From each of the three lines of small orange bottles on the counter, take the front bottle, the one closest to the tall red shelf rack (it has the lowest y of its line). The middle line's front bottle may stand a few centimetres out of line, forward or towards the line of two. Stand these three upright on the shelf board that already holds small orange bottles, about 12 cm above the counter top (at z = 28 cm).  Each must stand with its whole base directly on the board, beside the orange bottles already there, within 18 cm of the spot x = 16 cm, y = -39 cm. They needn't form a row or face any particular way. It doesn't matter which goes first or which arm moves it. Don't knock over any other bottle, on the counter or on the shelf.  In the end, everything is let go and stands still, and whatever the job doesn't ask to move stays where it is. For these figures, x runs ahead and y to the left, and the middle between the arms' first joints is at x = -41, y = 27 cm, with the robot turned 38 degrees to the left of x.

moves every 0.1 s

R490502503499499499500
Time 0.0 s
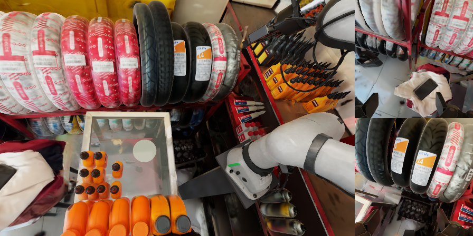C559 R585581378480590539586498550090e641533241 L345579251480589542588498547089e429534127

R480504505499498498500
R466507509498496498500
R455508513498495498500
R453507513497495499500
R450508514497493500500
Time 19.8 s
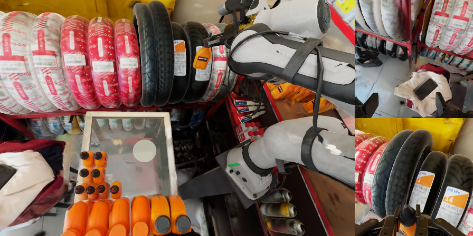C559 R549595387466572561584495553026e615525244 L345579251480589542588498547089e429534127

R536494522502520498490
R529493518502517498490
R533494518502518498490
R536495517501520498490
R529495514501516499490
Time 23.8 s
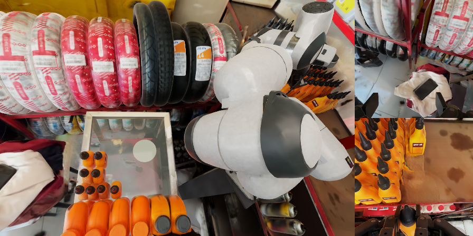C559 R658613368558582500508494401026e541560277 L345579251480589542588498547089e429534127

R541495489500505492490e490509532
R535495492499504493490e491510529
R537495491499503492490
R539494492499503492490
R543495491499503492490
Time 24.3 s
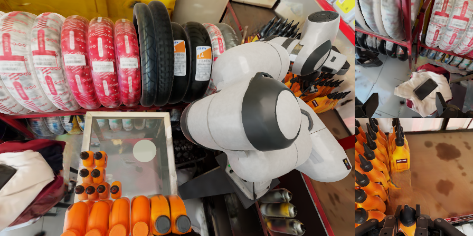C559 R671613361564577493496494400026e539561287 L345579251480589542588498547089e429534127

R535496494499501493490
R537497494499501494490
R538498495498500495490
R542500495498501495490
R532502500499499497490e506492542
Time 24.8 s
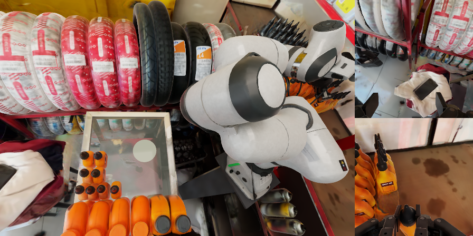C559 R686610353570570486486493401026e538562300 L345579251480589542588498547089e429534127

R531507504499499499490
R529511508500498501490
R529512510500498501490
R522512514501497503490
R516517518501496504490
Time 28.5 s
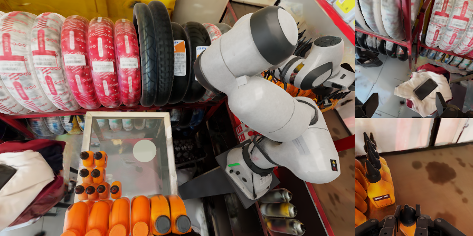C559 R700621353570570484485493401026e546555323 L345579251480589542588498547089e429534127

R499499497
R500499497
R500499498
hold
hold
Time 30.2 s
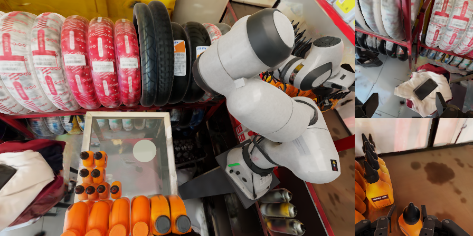C559 R699621353570569483484493402043e545556322 L345579251480589542588498547089e429534127

hold
hold
hold
hold
hold
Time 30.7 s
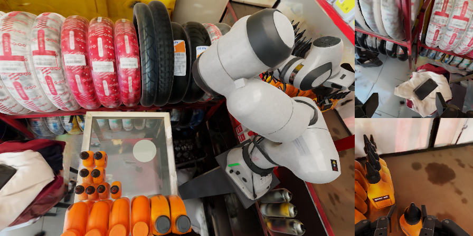C559 R699620353571569484484493401043e545556321 L345579251480589542588498547089e429534127

R490499501
R479497503
R465494506500500502500
R456490506500501503500
R455486504
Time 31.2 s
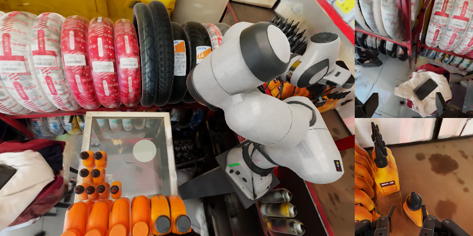C559 R690621357567573487487495401043e541559312 L345579251480589542588498547089e429534127

R456482502499503500500e478542448
R458482500498503499500e483539451
R459481500498504499500
R469483498498504499500
R468483501498502499500
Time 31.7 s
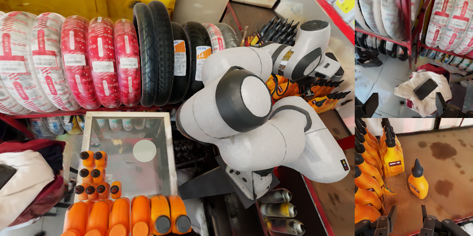C559 R673618360565575489489496401043e536569293 L345579251480589542588498547089e429534127

R466482504498500500500
R461481507498499500500e503506462
R468482505e504500468
R466481506498497499500
R465481507498493499500
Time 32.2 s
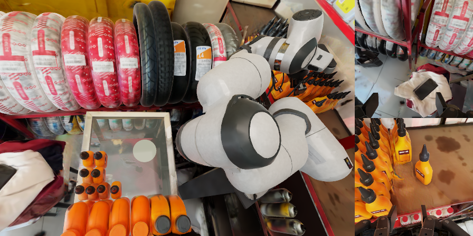C559 R659615364563577494496496400043e537570278 L345579251480589542588498547089e429534127

R462479509498491498500
R470480505498493497500e511500464
R470478505498491496500e514500460
R469476506498489496500
R470478506499489496500
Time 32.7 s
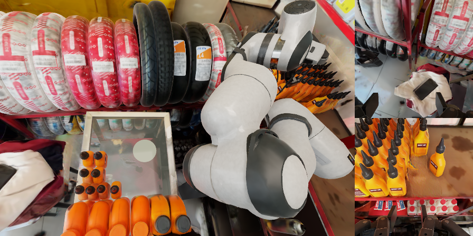C559 R646610370563577506514497401043e543570263 L345579251480589542588498547089e429534127

R468476507499485495500
R467474508498483494500e525499457
R476476504498486494500e522497466
R474476506499484495500
R473476509499481495500
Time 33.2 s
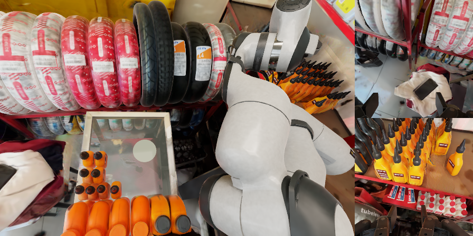C559 R631605375561576521536497407043e552569248 L345579251480589542588498547089e429534127

R483480507499486495500
R481479508500484494500e524493475
R479477509500482494500e527491474
R485481507500486494500
R479483507499484495500
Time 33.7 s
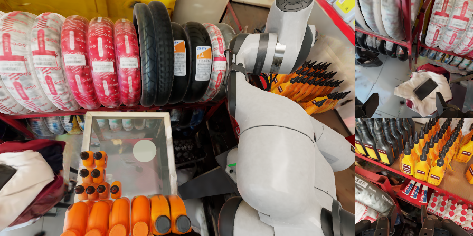C559 R620599379556575536557498418043e560568238 L345579251480589542588498547089e429534127

R476484509499481495500
R484486508499485496500
R479486508499483497500e526482486
R474487510499481497500e529478487
R480490508499485497500
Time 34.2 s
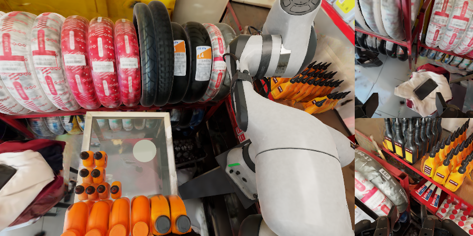C559 R608594382547573550575497434043e569567231 L345579251480589542588498547089e429534127

R475493509498483498500
R471493510497481498500
R478495510497485498500
R472496510497483499500
R466497511497480499500
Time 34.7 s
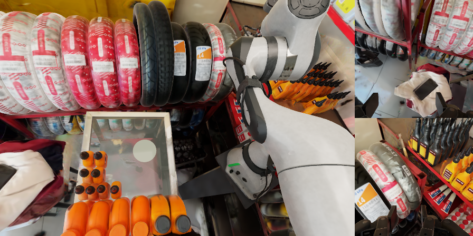C559 R597590385535572560588496453043e578563227 L345579251480589542588498547089e429534127

R473498509497484499500
R467499509497482500500
R462500509497480500500
R455500509497476501500
R451502508496474501500
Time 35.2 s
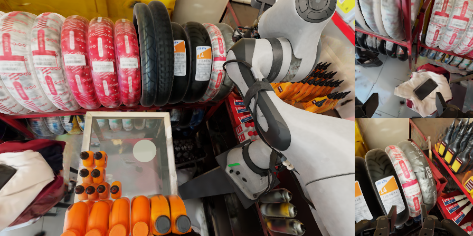C559 R583589387520571567597494478043e588556226 L345579251480589542588498547089e429534127

R449504505496473501500
R449505504496472501500
R449507502496472501500
R450508500496473501500e533455521
R451510498496473501500e533456524
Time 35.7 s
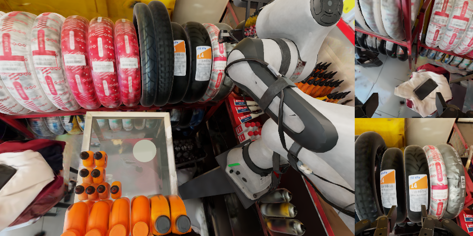C559 R565589386495573569599493515043e602544228 L345579251480589542588498547089e429534127

R452510496497473501500
R453510493497473501500
R453511490497473501500
R453512486497472500500
R453513484497472500500
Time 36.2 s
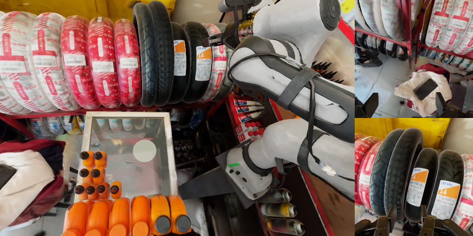C559 R548591381471573562587493549043e616533235 L345579251480589542588498547089e429534127

R454514481497473500500
R455514479497474500500
R468511486498481500500
R470511484498482500500
R469511481499481500500e513480531
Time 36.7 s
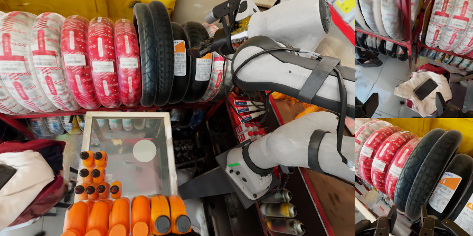C559 R534595372454574549568494573043e628524246 L345579251480589542588498547089e429534127

R474509485499484500500e508484525
R473509481499483500500
R471510478499481500500
R474508481499484501500
R473510478499483501500
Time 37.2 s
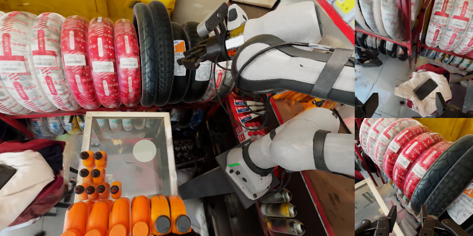C559 R525598362444574537549494587043e635521254 L345579251480589542588498547089e429534127

R473513475499482500500
R477513478499484500500
R477514475499483500500
R477514472500482500500
R479513474500484500500
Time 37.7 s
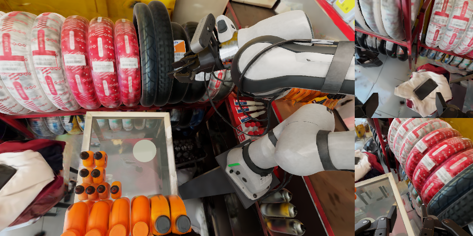C559 R517602349436573522526494596043e640517264 L345579251480589542588498547089e429534127

R479514471500484501500
R480515469500483501500
R481516470500484501500e493489525
R482516468500484500500e490489523
R482517467500484500500
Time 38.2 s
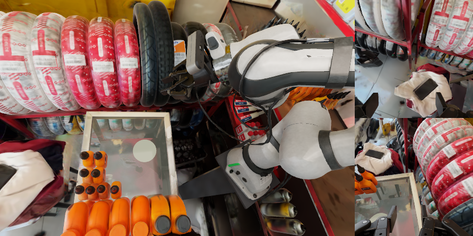C559 R511608335431572507504494600043e642515273 L345579251480589542588498547089e429534127

R481517463500484500500
R484512473499488500500
R485512473499489500500
R485512471499488500500
R483513465499487501500
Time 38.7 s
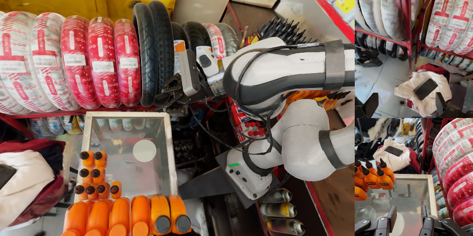C559 R508613321430572495486493599043e642513279 L345579251480589542588498547089e429534127

R484511472499489500500
R484511470499489500500
R483511468499489500500
R481512462499489501500
R482510469499491500500
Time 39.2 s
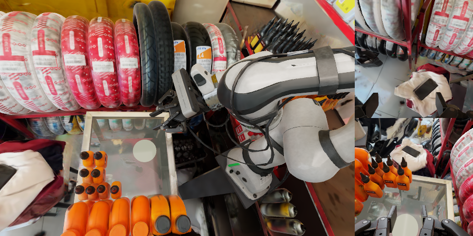C559 R506619307431571485472493596043e639511283 L345579251480589542588498547089e429534127

R481511467499491500500
R481512465499491500500
R481514459499490500500
R482512467500492499500
R481513465500492499500
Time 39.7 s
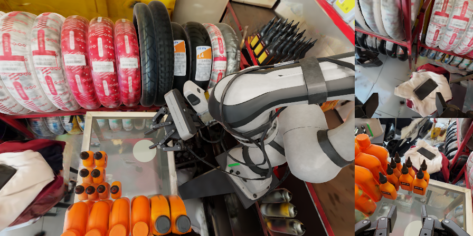C559 R504623294433571477460492591043e634509285 L345579251480589542588498547089e429534127

R481513463499492500500
R480515458499491500500
R480517457499491500500
R479517460499492500500
R480516466499493499500
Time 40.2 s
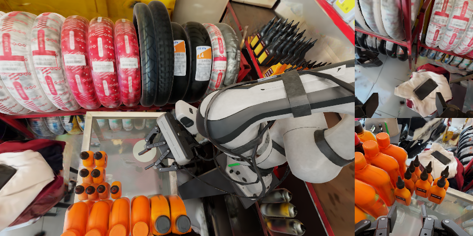C559 R502629279435570470450491586043e626508285 L345579251480589542588498547089e429534127

R481512476498495499500
R481511481498496499500
R481509484498497500500
R482508485498497501500
R483508487498498500500
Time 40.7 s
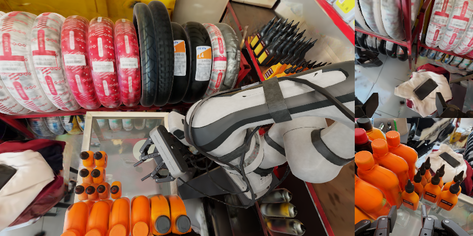C559 R500632273437570466445491583043e619507286 L345579251480589542588498547089e429534127

R483507489
R484505492
R483505494498499500500
R483505495
R482506495498499501500
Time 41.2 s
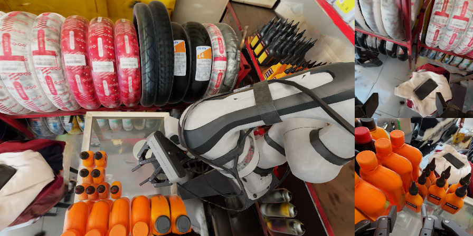C559 R499634270438570465443491582043e615507286 L345579251480589542588498547089e429534127

R482506496
R483505497
R484503499
R485501499
R485500500
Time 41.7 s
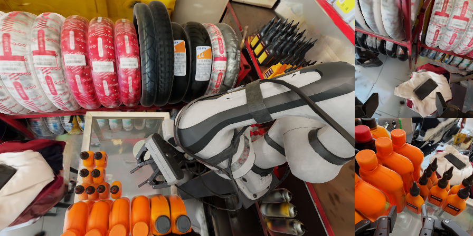C559 R498635269438570464442491581043e612507286 L345579251480589542588498547089e429534127

R486500500
R488501500
R491502500
R495502500
hold
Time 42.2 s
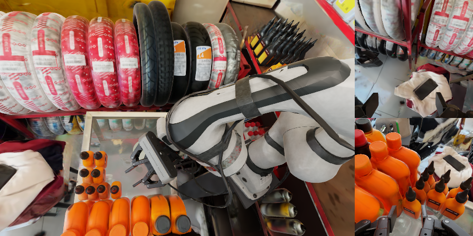C559 R495636269438569463443493582043e609507287 L345579251480589542588498547089e429534127

hold
R502498499
R503498500
R502498500
R502498501
R502498501
R502498501
R502498501
R502498501
R502498501
R502498501
R502498501
R502498501
R503499501
R503499500
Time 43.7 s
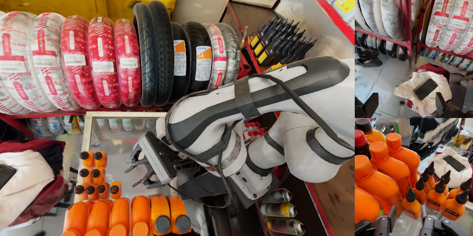C559 R495635269438569463443492582043e609507287 L345579251480589542588498547089e429534127

R503500500
hold
hold
hold
R500500498
hold
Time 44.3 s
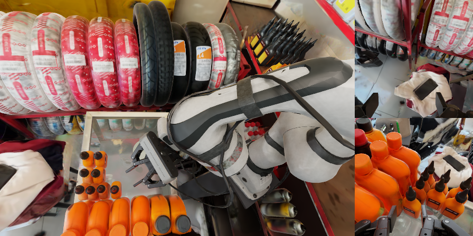C559 R495635269438569463443492582043e609507287 L345579251480589542588498547089e429534127

hold
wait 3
R497503499
R494506498
R489511495
R484516493
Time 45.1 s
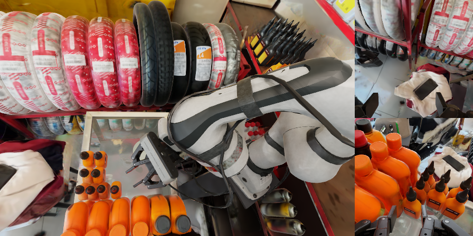C559 R495635268437569464444492583043e608507287 L345579251480589542588498547089e429534127

R478523489
R473530488
R471534489
R470536492501499497500
R471535494501499497500
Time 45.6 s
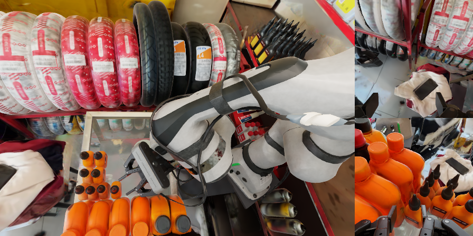C559 R490641263437567462443492582043e598509289 L345579251480589542588498547089e429534127

R473532496501500497500
R475529498
R478526499
R480523501
R482521500
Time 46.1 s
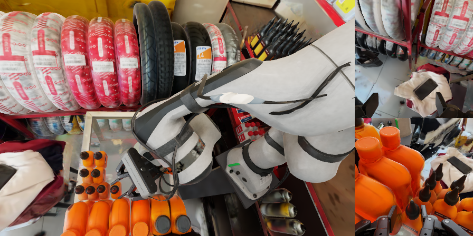C559 R485646261437568462443493582043e588511292 L345579251480589542588498547089e429534127

R485519499e473511500
R487518498e477510497
R490516498
R492514498
R493513497
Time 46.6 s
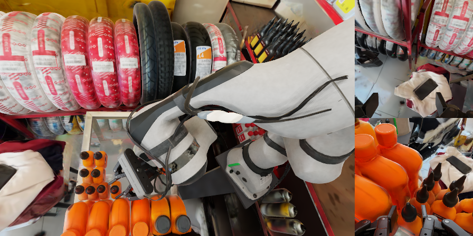C559 R483648262437568463443492582043e585512291 L345579251480589542588498547089e429534127

R493513497
R493513497
R493513497
R495512497
R498509497
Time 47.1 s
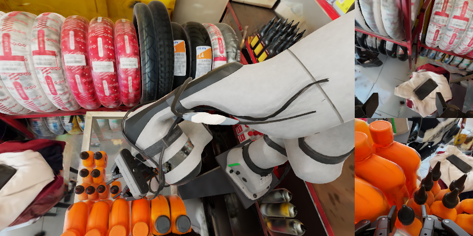C559 R481650262438569463444493582042e582514292 L345579251480589542588498547089e429534127

R500505497501499500460
R502502498501498500460
R503499498501499500461
R503498502501500500475
R503498503501500500475
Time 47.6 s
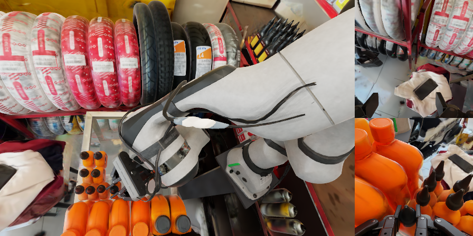C559 R480652260438569463443493582026e580514292 L345579251480589542588498547089e429534127

R503498503501500500475
R503498503
R503498503
R503498503
R503498502
R503495503
R504492504
R505484506
R506476507
R509465510
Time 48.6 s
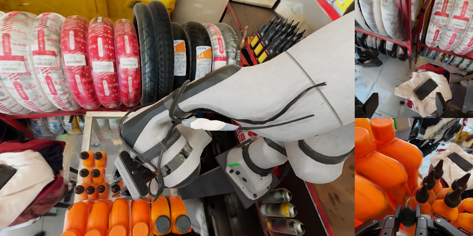C559 R482650261439571464443492582026e583513291 L345579251480589542588498547089e429534127

R512455513
R515448517
R518443519
R516456515
R513470510
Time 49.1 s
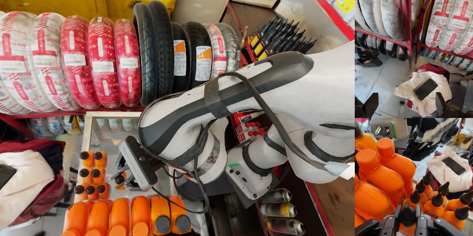C559 R485635266438570464443492582026e598509290 L345579251480589542588498547089e429534127

R509485505
R505494502
R501498500
R499497499
R499496499
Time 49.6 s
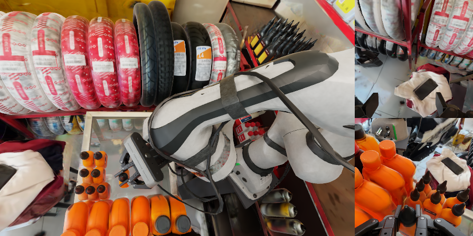C559 R487633267438570464443492582026e603508289 L345579251480589542588498547089e429534127

R499496499
R500497500
R500497500
R501497500
R501497500
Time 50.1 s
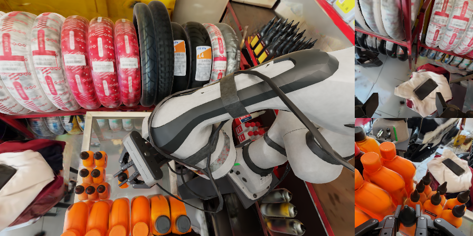C559 R487633267438570463443493582026e603508289 L345579251480589542588498547089e429534127

R501498500
hold
hold
hold
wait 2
R501496509500502500490
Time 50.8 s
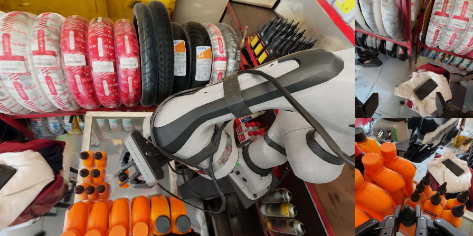C559 R487632267438569463443493582026e604507289 L345579251480589542588498547089e429534127

R504491518500504500490
R507485531500506500490
R510480541500508500490
R510478542500508501490
R512477542500508501490
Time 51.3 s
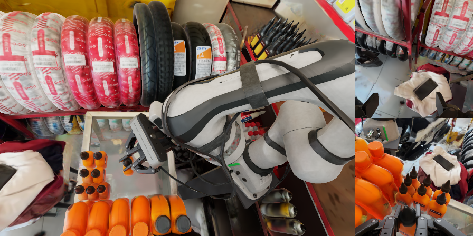C559 R489628279437570468449493586026e611507289 L345579251480589542588498547089e429534127

R512478542500508501490
R513478543500508501490
R510482534500506501490
R510482534500506501490
R510482536500507501490
